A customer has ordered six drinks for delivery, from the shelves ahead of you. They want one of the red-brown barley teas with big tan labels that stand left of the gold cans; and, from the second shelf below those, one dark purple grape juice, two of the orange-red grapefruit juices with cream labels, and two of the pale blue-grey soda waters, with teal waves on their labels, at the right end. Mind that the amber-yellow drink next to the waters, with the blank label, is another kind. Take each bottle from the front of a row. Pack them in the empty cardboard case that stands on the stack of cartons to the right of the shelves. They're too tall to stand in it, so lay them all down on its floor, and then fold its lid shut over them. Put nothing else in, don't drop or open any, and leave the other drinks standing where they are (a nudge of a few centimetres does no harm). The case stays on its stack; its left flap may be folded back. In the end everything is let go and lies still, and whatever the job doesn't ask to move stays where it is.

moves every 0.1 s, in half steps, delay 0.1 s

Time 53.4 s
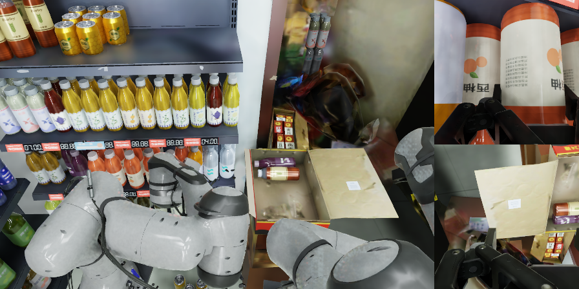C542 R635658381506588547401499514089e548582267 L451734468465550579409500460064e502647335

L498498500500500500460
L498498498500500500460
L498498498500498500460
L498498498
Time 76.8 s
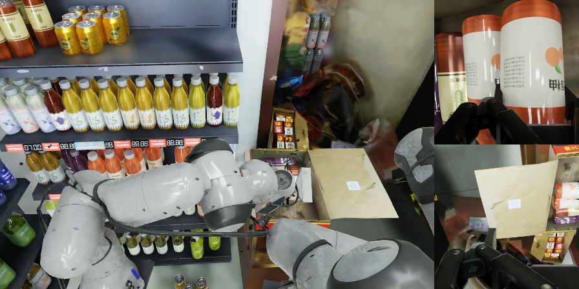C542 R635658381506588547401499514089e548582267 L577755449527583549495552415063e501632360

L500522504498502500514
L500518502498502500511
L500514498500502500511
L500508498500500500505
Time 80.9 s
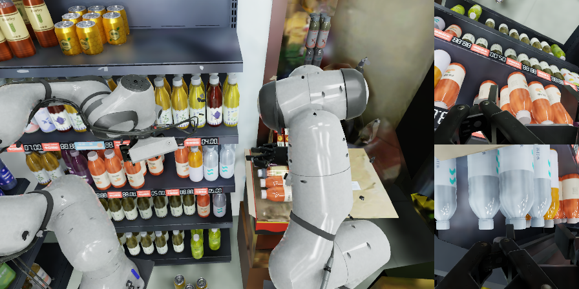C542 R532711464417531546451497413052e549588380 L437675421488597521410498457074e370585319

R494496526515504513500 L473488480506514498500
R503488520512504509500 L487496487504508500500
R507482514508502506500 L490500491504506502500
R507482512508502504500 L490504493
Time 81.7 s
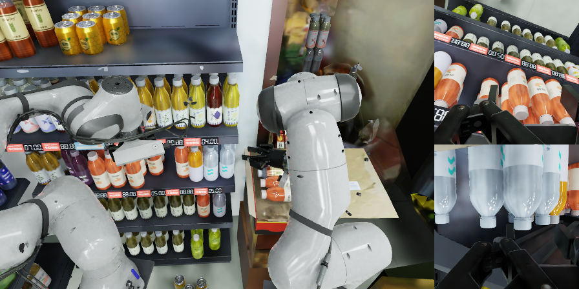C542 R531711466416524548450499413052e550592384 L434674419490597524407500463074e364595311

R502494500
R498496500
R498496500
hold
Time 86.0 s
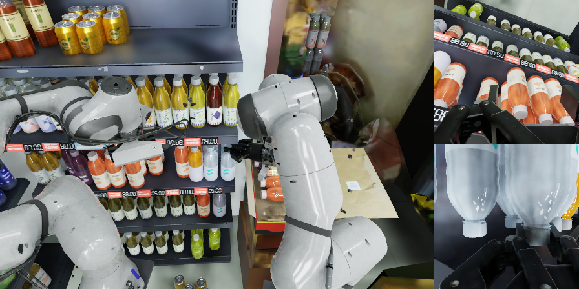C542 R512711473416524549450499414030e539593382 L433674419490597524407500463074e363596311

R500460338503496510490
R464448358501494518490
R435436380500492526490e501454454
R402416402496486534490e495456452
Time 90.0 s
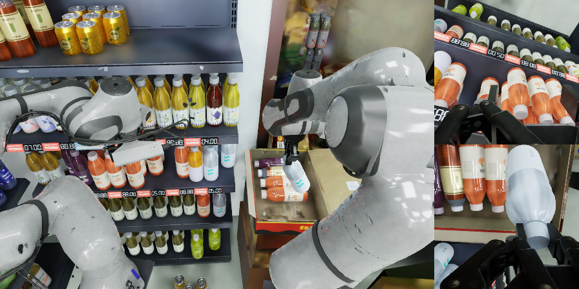C542 R564686430502600503498503400030e564562325 L433674419490597524407500463074e363596311

hold
R508514500
R514528497
R533562490
R551594487
R559616487
R561626488
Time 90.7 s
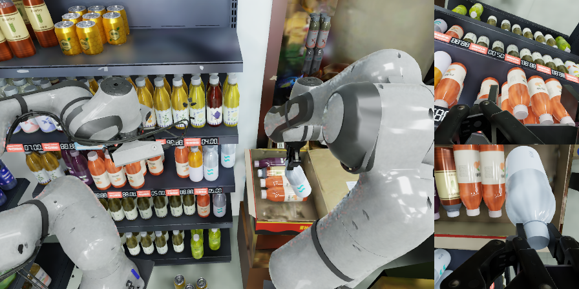C542 R567693428502600503496503400030e563562328 L433674419490597524407500463074e363596311

R552622495
R544616501
R536598506
R532584508
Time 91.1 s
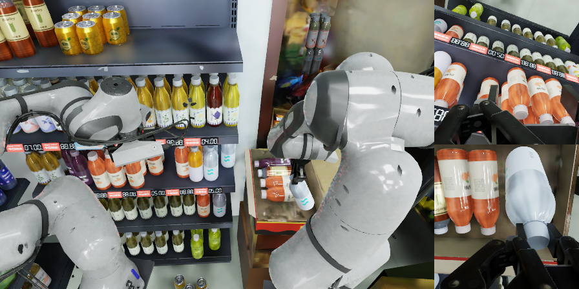C542 R573709425501600502496502400030e560564339 L433674419490597524407500463074e363596311

R526570508
R519560509
R505556512
R493554514502498500490
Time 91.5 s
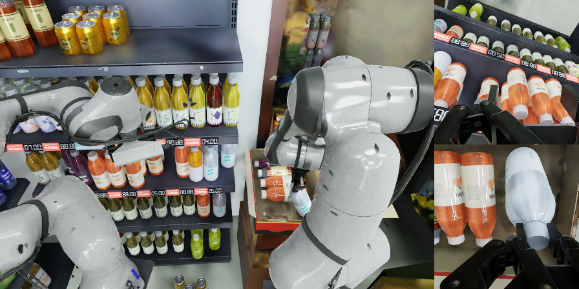C542 R574719424501600502496502400030e556567350 L433674419490597524407500463074e363596311

R465558516502498502490
R443562519502498504490
R429576514
R423592511502496502490
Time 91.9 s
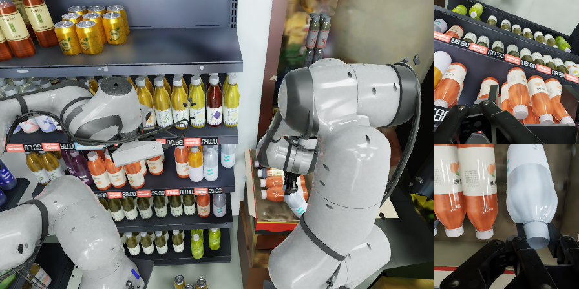C542 R566724426498600503496503400030e554569355 L433674419490597524407500463074e363596311

R433606512502496502490e476562603
R447614511502496502490
R471614514504498502490
R489614515
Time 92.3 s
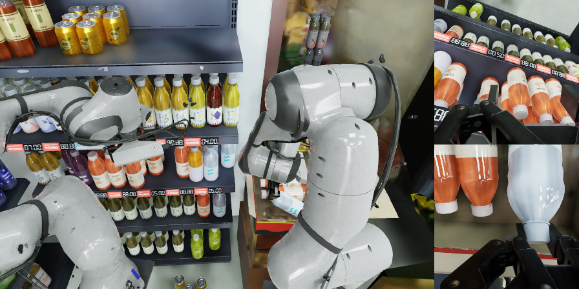C542 R552733427495600506497506400030e550574363 L433674419490597524407500463074e363596311

R505606516502498500490
R513598515502498500490
R517590513
R519584511502500500490
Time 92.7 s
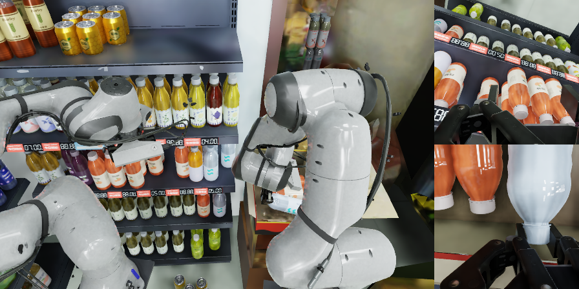C542 R548744429494599508497508400030e552582374 L433674419490597524407500463074e363596311

R519580509
R520578507502498500490
R520574505
R520570503
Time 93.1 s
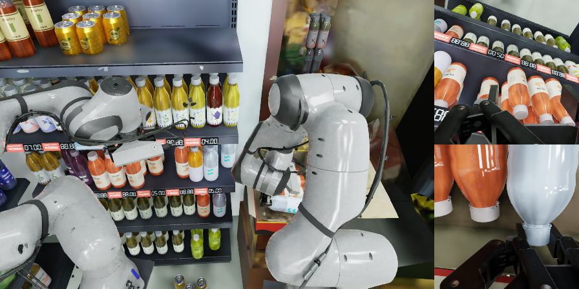C542 R548751432493599509497509400030e556588380 L433674419490597524407500463074e363596311

R520556501
R518546497
R518536495
R518530495
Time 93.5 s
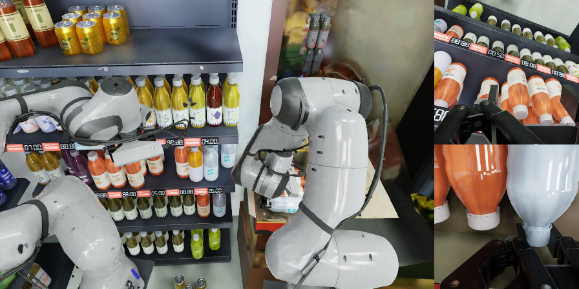C542 R548755433492599510496509400030e558592384 L433674419490597524407500463074e363596311

R518528495500498498514
R518526493500498498511
R518526493500498498511
R512520495
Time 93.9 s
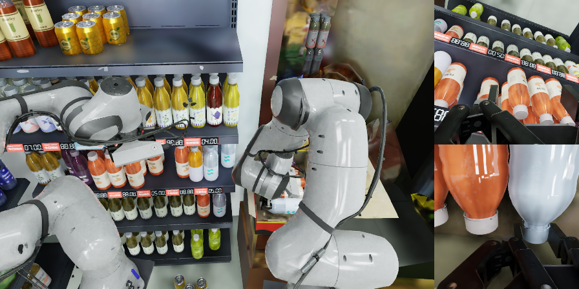C542 R549756432492599510497510401039e558593385 L433674419490597524407500463074e363596311

R506512496
R502506496
hold
R500498496
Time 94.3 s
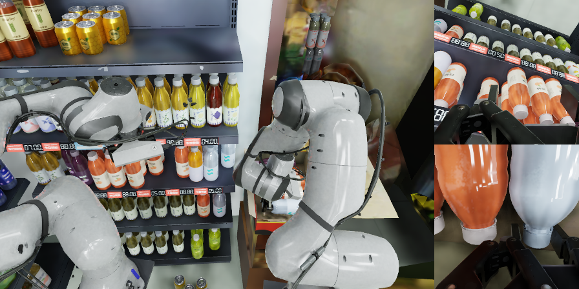C542 R551759432493599510497510401041e559595386 L433674419490597524407500463074e363596311

R500498496
R498496496
R498496496
R500484496
R500470494
R503436490
R505402486
R501368482496506498512
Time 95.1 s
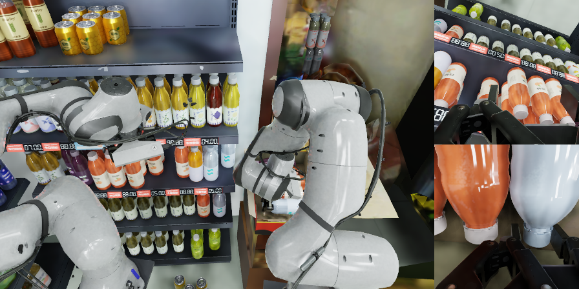C542 R551756433493599511497511401041e557592383 L433674419490597524407500463074e363596311

R499344478492510496512
R483320479490518501509
R459304478487524511500e471368318
R437308486486526531500e514388329
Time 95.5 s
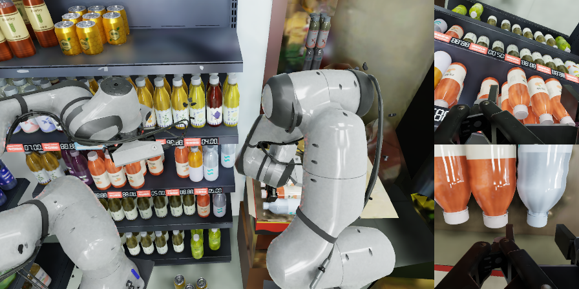C542 R553739434495599509494509401053e551581372 L433674419490597524407500463074e363596311

R432318490487528547500
R434348504490526564500
R429374518496522574500
R420406533503516580500
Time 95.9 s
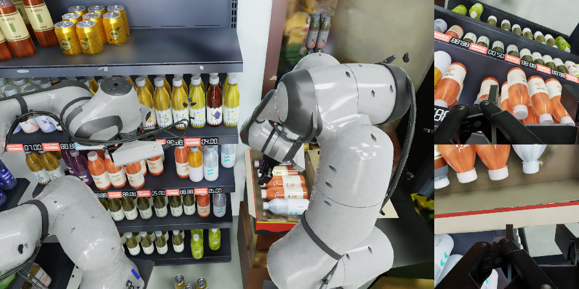C542 R543715436474596507479502402053e553569354 L433674419490597524407500463074e363596311

R417430547509512583500
R416452557513512583500
R418468567517512581500
R421490579521510579500
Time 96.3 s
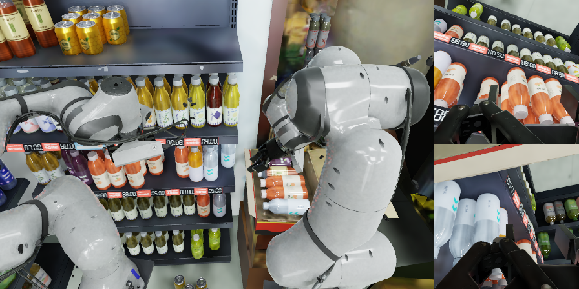C542 R532704443438577517470497405053e557568353 L433674419490597524407500463074e363596311

R425506586523510580500
R429524590528508576500
R434536592528508574500
R445542585526506564500
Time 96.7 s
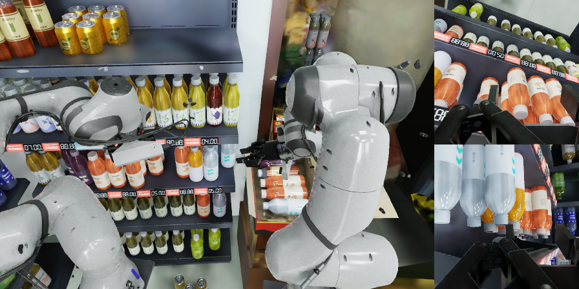C542 R521703454416544531465498407053e561576366 L433674419490597524407500463074e363596311

R453542575523502553500
R464530558518500539500
R471518542514498529500
R478502527509496519500
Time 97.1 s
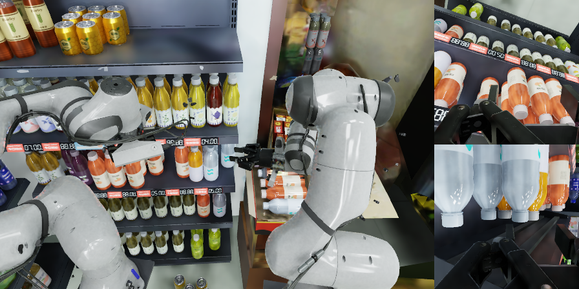C542 R516710464410520538461500408053e566590382 L433674419490597524407500463074e363596311

R483492513503496512500
R488486505501496510500
R488484499500496508500
R488484497500494508500
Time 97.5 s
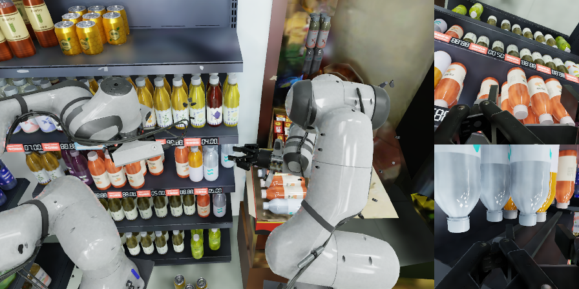C542 R515711467409515539460501408053e567595385 L433674419490597524407500463074e363596311

R488486495500494508500
R490490495500496506500
R494496494
R496500494
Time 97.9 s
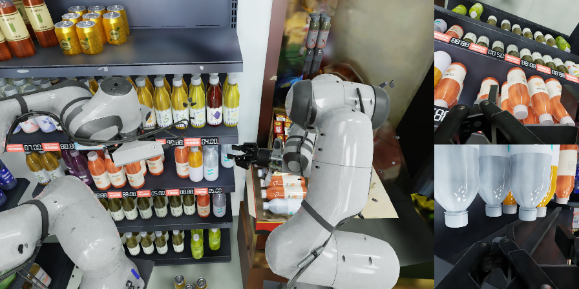C542 R514709467409512539461501408053e567595385 L433674419490597524407500463074e363596311

R498502496
hold
hold
hold
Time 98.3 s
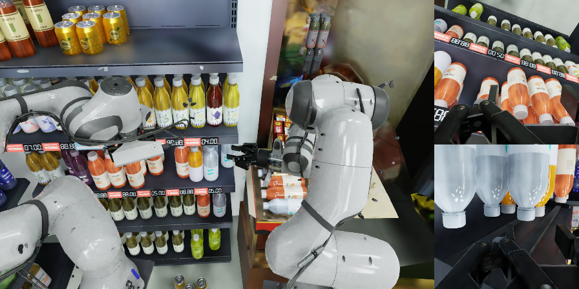C542 R514709466408512538462501408053e568595385 L433674419490597524407500463074e363596311

hold
hold
hold
hold
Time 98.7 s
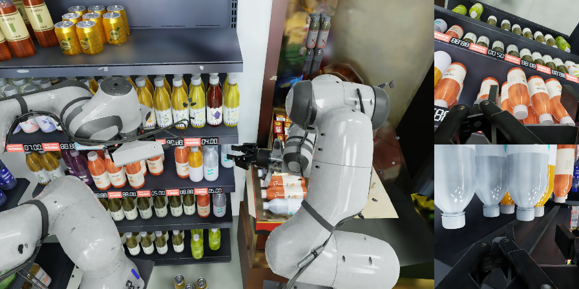C542 R514709466408512537462500407053e568595386 L433674419490597524407500463074e363596311

R490502503
R477502509
R453506519
R432510528
R422514535
